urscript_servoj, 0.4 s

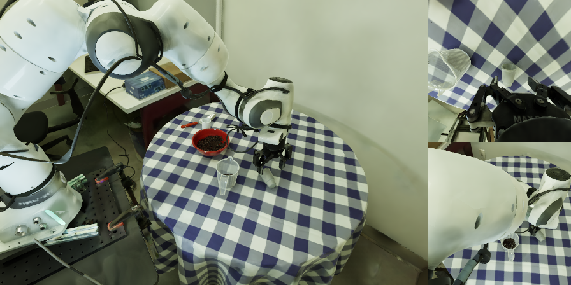R joints -16 52 1 -86 -16 137 103, 672 -207 50, -4 -14 -99, 96 -27 0, 82. Camera 194 -562 672, 41 64 -65, 84 -54 0
servoj([-0.2765, 0.9135, 0.0157, -1.5021, -0.2768, 2.3972, 1.8034])
rq_move(16)

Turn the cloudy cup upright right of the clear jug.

servoj([-0.0067, 0.9911, -0.2009, -1.4559, -0.4844, 2.3020, 2.0867])
rq_move(49)
